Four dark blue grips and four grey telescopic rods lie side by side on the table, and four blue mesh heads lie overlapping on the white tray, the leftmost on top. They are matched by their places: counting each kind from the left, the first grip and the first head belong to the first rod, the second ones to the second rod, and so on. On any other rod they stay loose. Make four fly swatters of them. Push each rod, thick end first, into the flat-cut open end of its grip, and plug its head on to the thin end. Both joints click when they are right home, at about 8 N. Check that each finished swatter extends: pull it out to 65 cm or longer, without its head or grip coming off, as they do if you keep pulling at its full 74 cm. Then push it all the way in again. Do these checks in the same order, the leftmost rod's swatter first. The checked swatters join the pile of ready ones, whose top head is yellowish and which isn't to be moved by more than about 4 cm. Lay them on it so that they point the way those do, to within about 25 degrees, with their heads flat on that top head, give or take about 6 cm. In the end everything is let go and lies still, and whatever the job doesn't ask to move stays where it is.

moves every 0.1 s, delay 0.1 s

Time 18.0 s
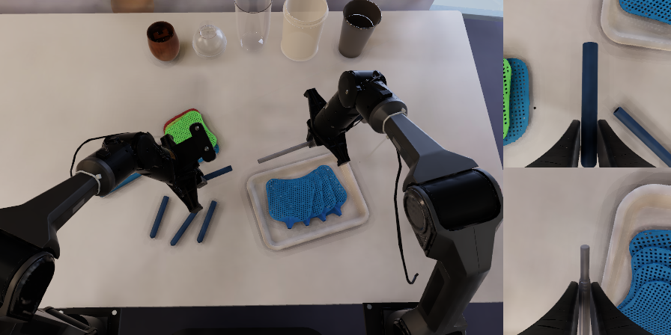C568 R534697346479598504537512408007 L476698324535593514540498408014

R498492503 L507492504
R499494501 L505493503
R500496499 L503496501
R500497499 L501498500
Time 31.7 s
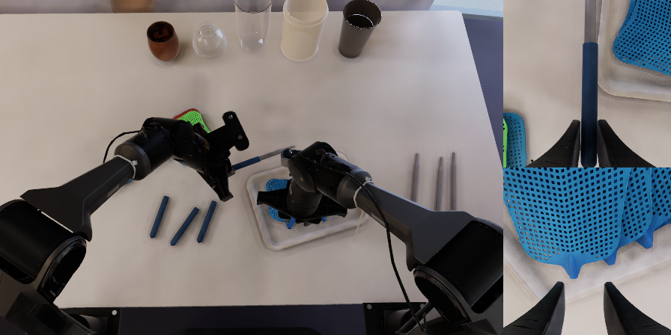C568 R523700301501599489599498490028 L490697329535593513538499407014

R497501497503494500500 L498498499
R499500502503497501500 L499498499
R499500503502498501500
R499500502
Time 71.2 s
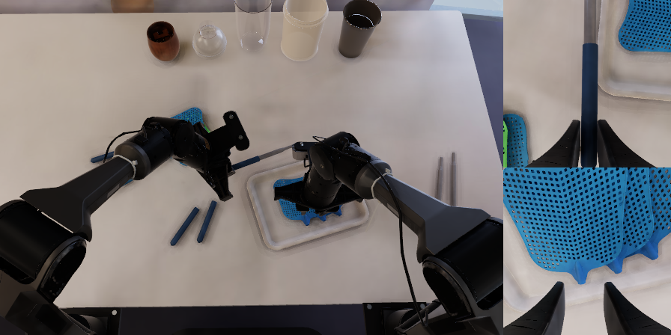C568 R531700304500599489600501508028 L490697329535593513537499407014

R498502491502487499500 L497499499
R499500498502493499500
R500499502502496500500
R500500503502497500500
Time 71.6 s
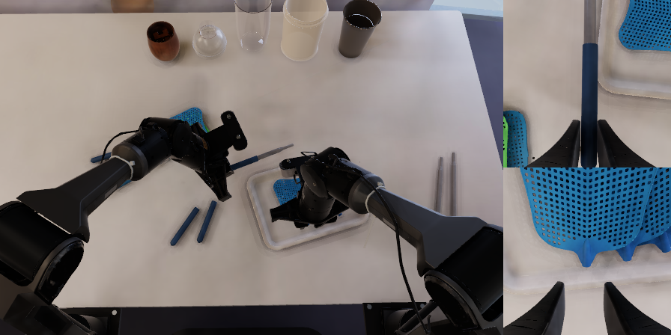C568 R531701301502599490598500518028 L490697329536593513538499407014

R500500503502498500500
R500500504
R500499503
hold
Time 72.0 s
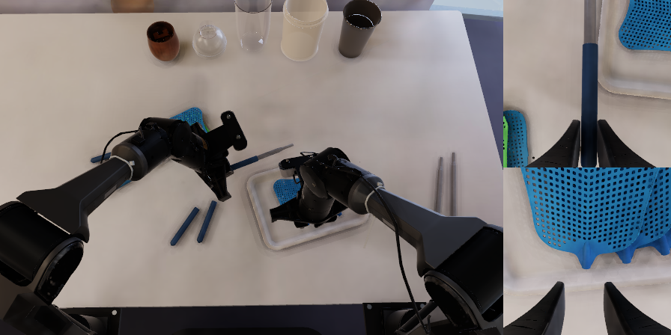C568 R531701302502600491598500519028 L489697329536593513538499407014

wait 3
R500504500499501500500
R500507500497501500500
R501517501494502499500
R501525501491504498500
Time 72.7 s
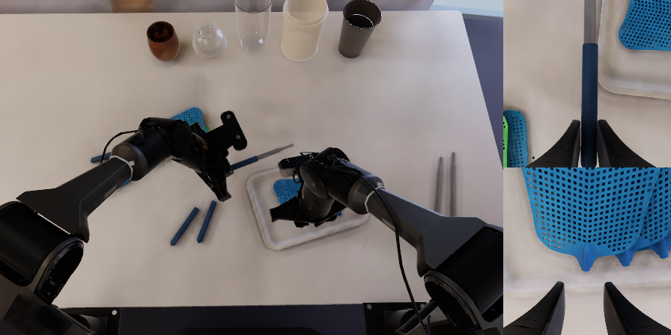C568 R531702302503599490598499520028 L489697329536593513538499407014

R500525501493504499500
R499522501496504500500
R498515502498503501500
R500512500
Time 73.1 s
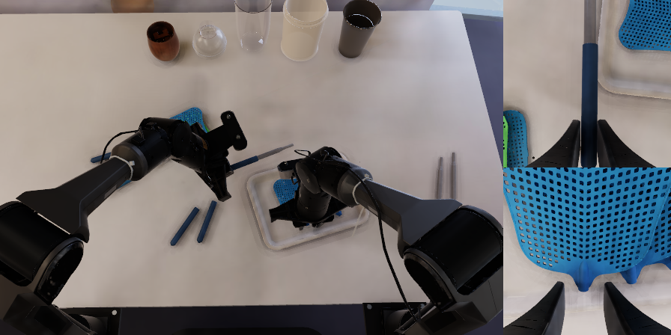C568 R531709303503599485598499518028 L489697329536593513538499407014

R501508498
R501506497
R501504497
R502504497
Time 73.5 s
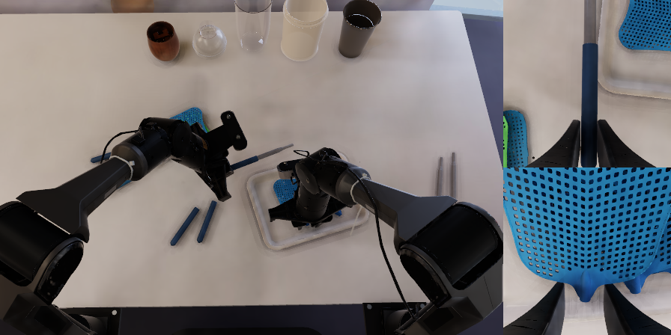C568 R531709303503599485598500517028 L489697329536593513538499407014

R502504497498502499471
R502504497498502500471
R501503498498501500485
R501503498498501500492
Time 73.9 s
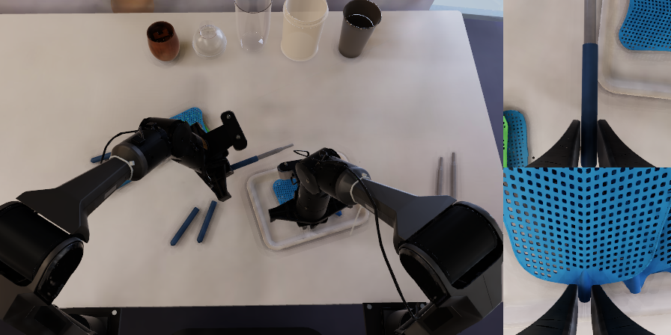C568 R531710303503599485599500517008 L489697329536593513538499407014

R501502498498501499492
R501502499499501499492
R501497499501500500492
R500492499503500500492
R505480507506508501492
R509468515509516502492
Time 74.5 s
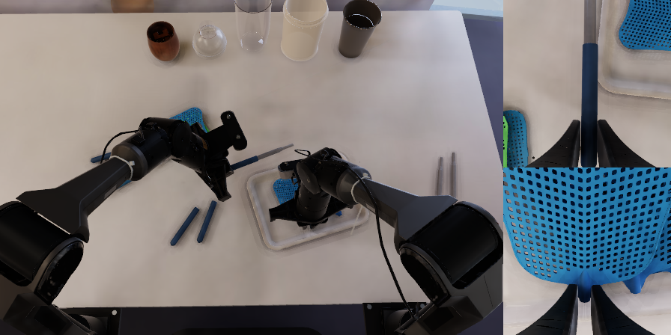C568 R531709303502599485599500514008 L489697329536593513538499407014

R515468528509528504492
R520473536506536504492
R522479541504540505492
R522480542503542505492
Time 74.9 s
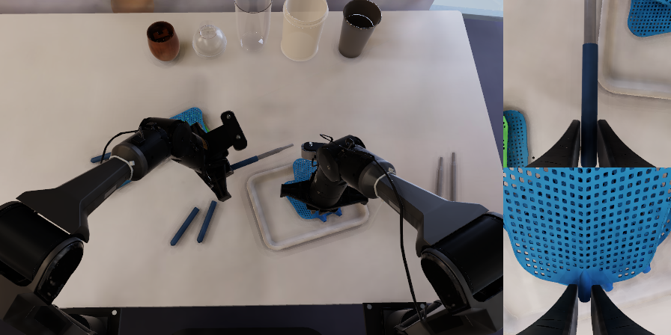C568 R537702313495600493598504479008 L489697329536593513538499407014

R519482542502542505492
R516483543502543505492
R507484547502543506492 L503500501
R500484551502543506492 L505500502
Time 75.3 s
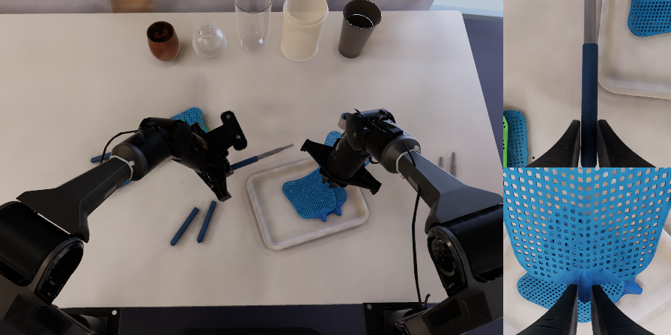C568 R543699328487599499576509436008 L489697329536593513538499407014

R485485553503539505492 L511500504
R475486553503535504492 L516499507
R474488541502525503492 L516500506
R478489528502516501492 L513502504
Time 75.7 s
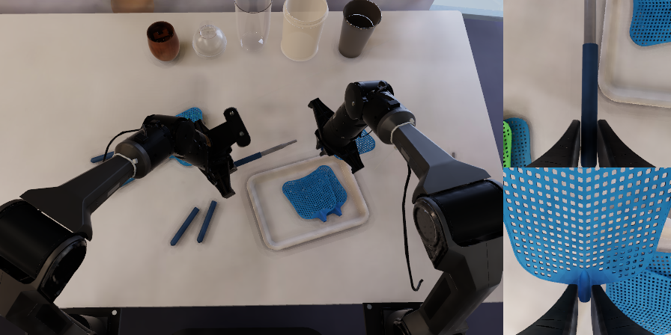C568 R537697345483598507543514411008 L493696331537592515538499408014

R487490513501507500492 L508503501
R494491506 L505504500
R498491502 L503504499
R499491501 L502504499
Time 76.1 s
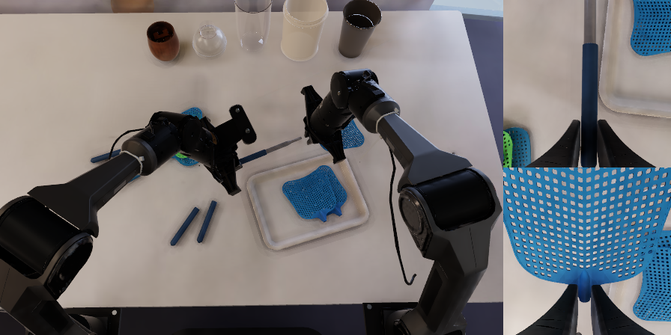C568 R533697348483598507537513408008 L494696332536592515539499408014

R499491501 L502503499
R499491501 L502503498
R499492501 L502503498
R500494501 L502502499
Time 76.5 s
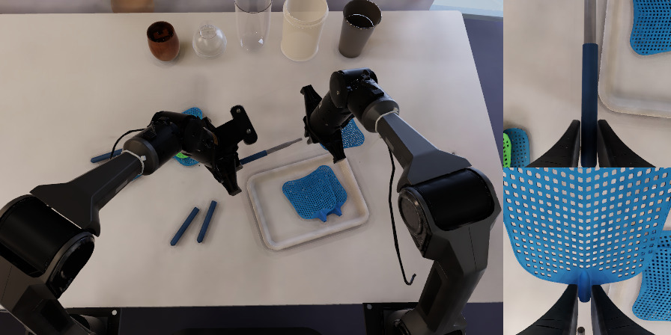C568 R533697348484598507538513408008 L494696331536592514538499408014

R500495501
R500496501
R500497500
hold
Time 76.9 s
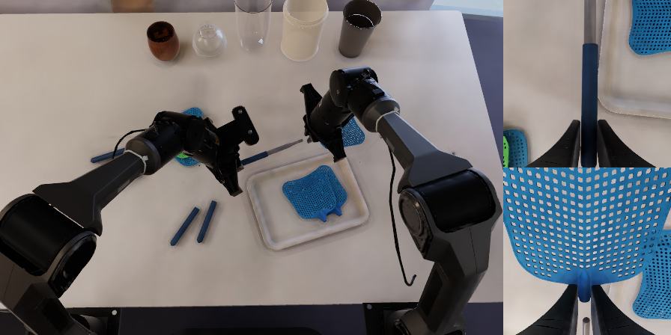C568 R533695348484598508538514409008 L495697331536593513538499407014

hold
hold
hold
L502500502
L505500503
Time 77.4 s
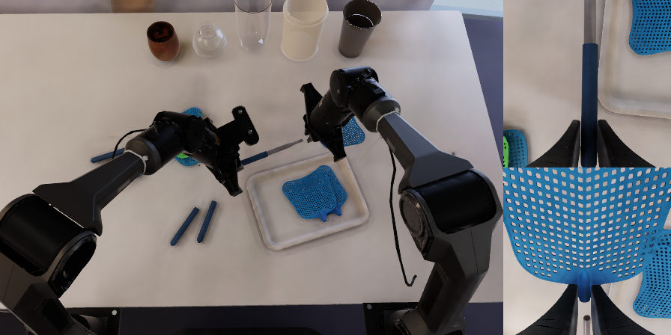C568 R533695348484598509538514409008 L495697331536592513538499407014

L504500503
L505500503
L506500503
L505500502
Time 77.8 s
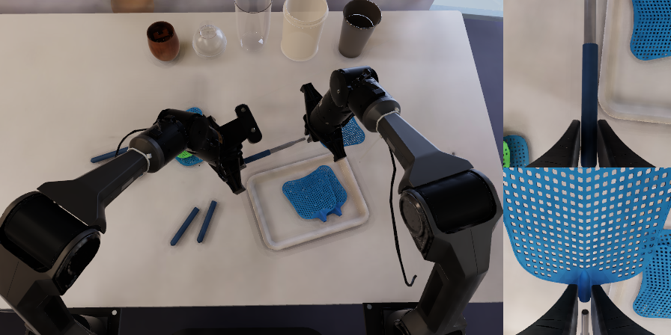C568 R533695348484598509538514409008 L497697332536592513538499407014

L503500501
hold
hold
hold
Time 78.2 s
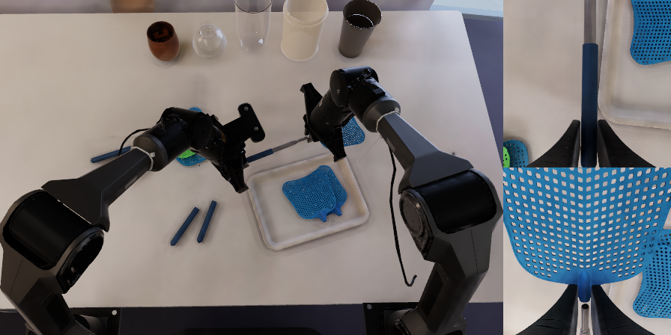C568 R533695348484598509538514409008 L497697333535593513538499407014

L502501501
L503501502
L503501501
hold
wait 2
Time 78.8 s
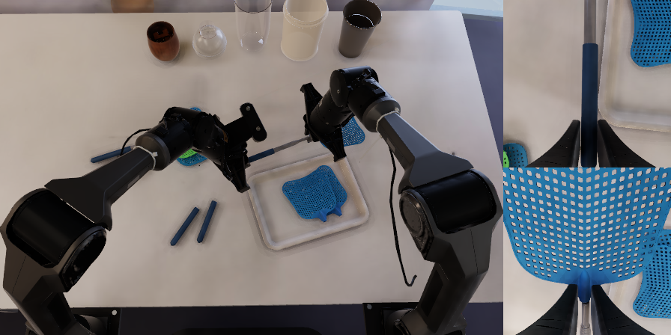C568 R533695348484598509538514409008 L498697333535593513538499407014

hold
L502500502
L504499502
L505499502
L505499502
L505500502
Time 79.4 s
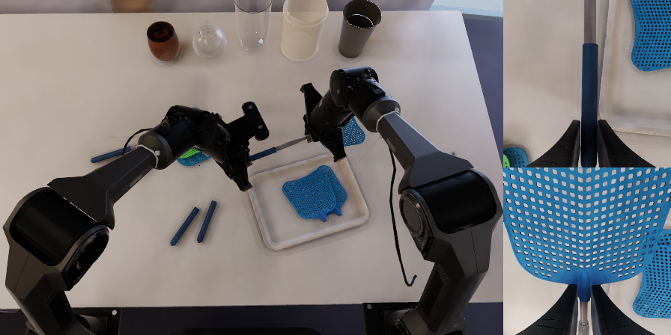C568 R533695348484598509538514409008 L500697334535593514538499407014

L505500502
L503500501
hold
hold
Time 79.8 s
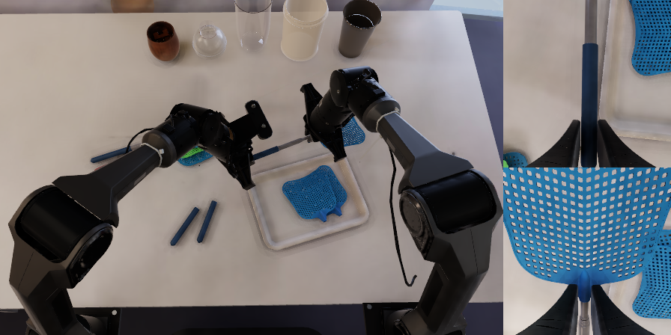C568 R533695348484598509538514409008 L500697334535593513538499407014

hold
R485500493498499504492 L513490507505498495490
R470499485495498507492 L526480515509497490490
R459498478493497509492 L536471522513496486490
R448496470491497512492 L545461529517495482490
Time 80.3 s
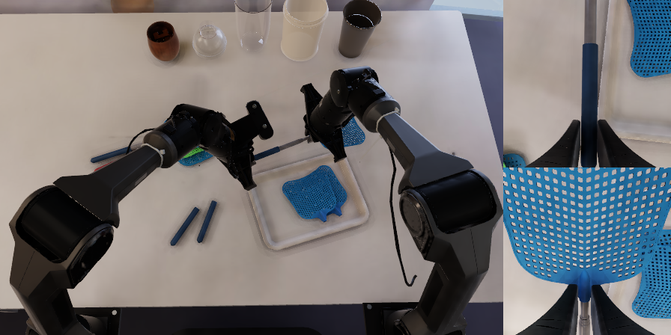C568 R533695348484598508538514408008 L501697334535593514538499408014

R450496472492496512492 L544461527516495482490
R453497473492496510492 L541462526515495483490
R456498474493496509492 L539463525514495484490
R456498474493496509492 L540462525514495484490
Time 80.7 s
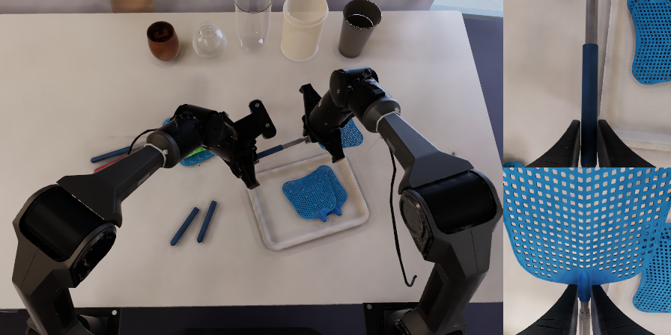C568 R533695348482598508537514408008 L503697335536592515538500408014

R455498474493496509492 L541462525514495484490
R454498474493495509492 L541462525514495484490
R453498473492495509492 L541462525514495484490
R453498473492495510492 L541462524514495484490
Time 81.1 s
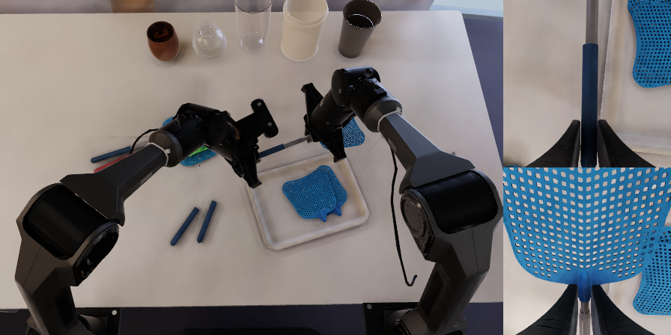C568 R533695348483598508536514408008 L504697336536592515538500408014

R468499482495496506492 L528474517510497489490
R482500491498497502492 L515486509505499494490
R493501497500498500492 L505493504502500498490
R503501503502499498492 L496501498498501502490
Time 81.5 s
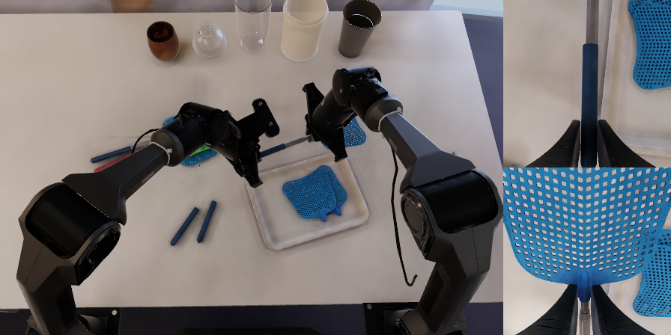C568 R534695348483598508536514408008 L504697336536592514538500408014

R501501502 L497500499
hold
hold
R499499502
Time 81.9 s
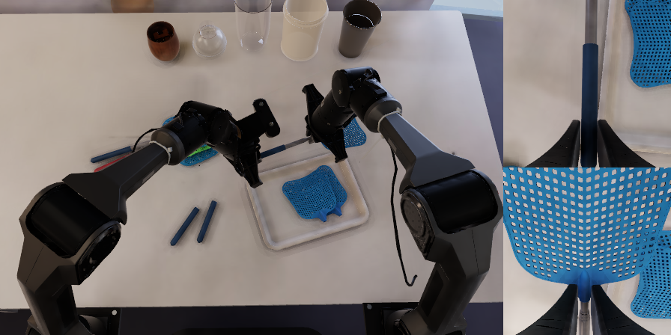C568 R534695348484598508537513408008 L504697335535593513537499407014

R498499502
R499499502
R499499502
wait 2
R503500502 L496500498
R507500502 L492500497
R519500505500501500492 L480500492500501502490
R530500507500502500492 L469500488499502503490
R544500510500503499492 L458501483498503505490
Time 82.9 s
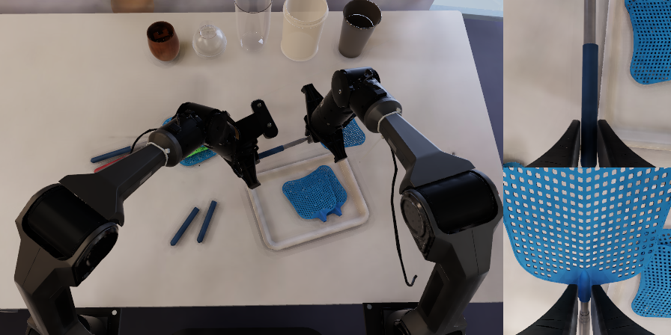C568 R535695348482598508537515408008 L501697334535593514537500407014

R553501510500504498492 L452502481497503506490
R556501509499504498492 L449503480496503506490
R556501507499504499492 L448504479496503506490
R556501505499504499492 L447504478495504507490
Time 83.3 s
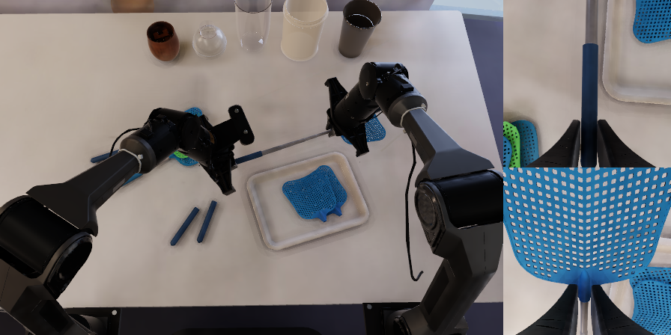C568 R549695352483598510533516407008 L488695331532594514534502406014

R556501505499504499492 L446505477495504507490
R556502503499504499492 L445506477494504508490
R557502502499504499492 L443508476493503508490
R557502502499504498492 L443509477493503508490
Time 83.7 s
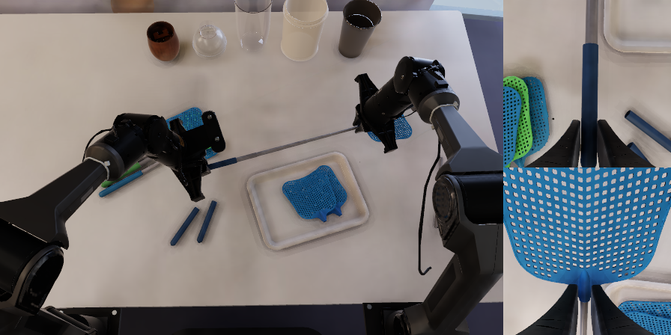C568 R563695354483598511529515406008 L475694327529595512529503404014

R557502502499504498492 L442509478493503509490
R555501502499503499492 L444509480494503509490
R553501501499503499492 L446508481494502508490
R543501500 L457508483494502507490
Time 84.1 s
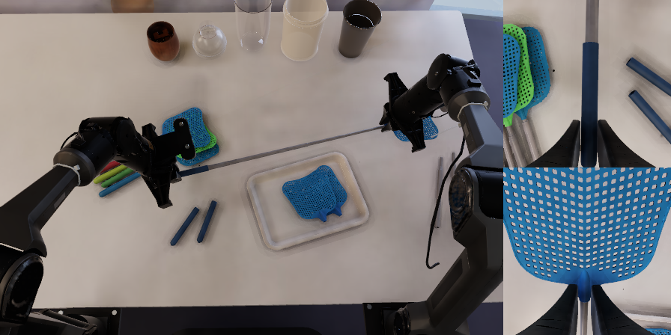C568 R577695354483598510526515405008 L460694324525596509526502403014

R533501500 L466507485495501506490
R522501500 L477506487495500505490
R517500501 L484506488496500504490
R514500501 L487506488496500503490
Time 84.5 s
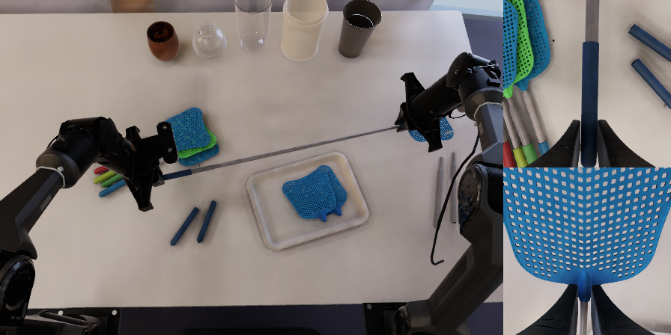C568 R583695354483598510526514404008 L455694323523597507525501403014

R513500501 L488506489496500503490
R513501501 L488506489496500503490
R513501501 L489506489496500503490
R511501500 L491505491497500503490
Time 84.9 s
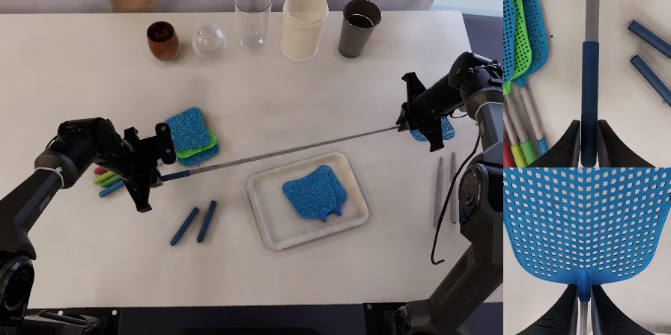C568 R584695354483598510525514404008 L453695321522597506525500403014

R507500500 L494503494498500502490
R503499501 L497502496
R502499501 L499501498
hold
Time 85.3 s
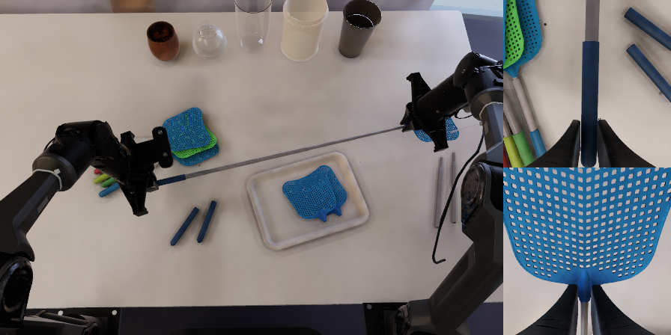C568 R586695355483598510525514404008 L452696320520598505525499403014

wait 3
R495500500 L505500501
R489500500 L511500501
R475500500500499500492 L525499504500499500490
R460500500500498500492 L538499508500497499490
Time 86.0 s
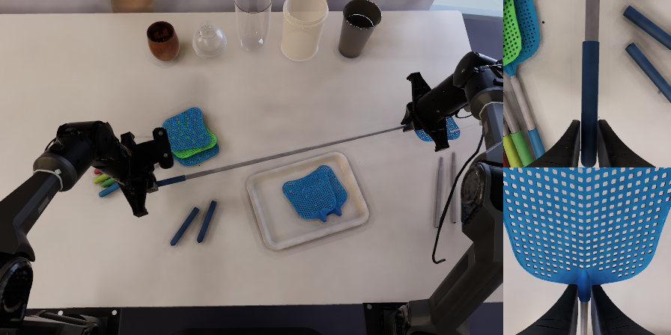C568 R586695355486598510525514404008 L452696319519598504526499403014

R444500498500497502492 L552498513501497498490
R429500494499495504492 L563497516502496496490
R424500490497495505492 L568496518503496496490
R425500489497495504492 L570496519503496495490
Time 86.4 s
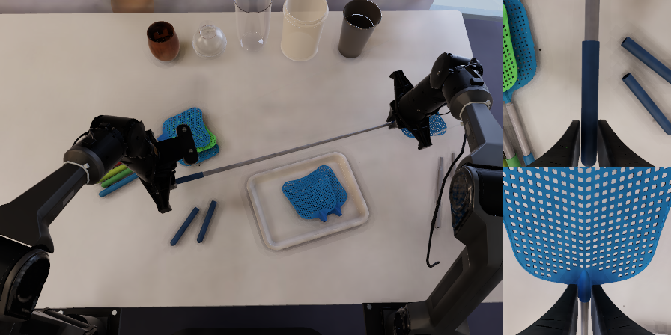C568 R574695356488599512529515405008 L465697322515599503529498404014

R426499487497495504492 L570495520503496495490
R427499485497495504492 L570495520503495495490
R427499483497495504492 L570495521502495495490
R428499481498495504492 L571496521502495494490
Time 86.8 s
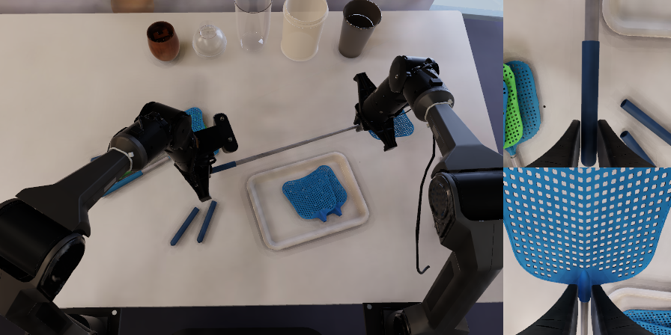C568 R556696354487599510533514407008 L482697328514599505533500406014

R431499480498495504492 L568496520502495494490
R435499479498495504492 L565496519502495494490
R447498480497496503492 L553496515502496494490
R458498482497497503492 L543496511502497494490
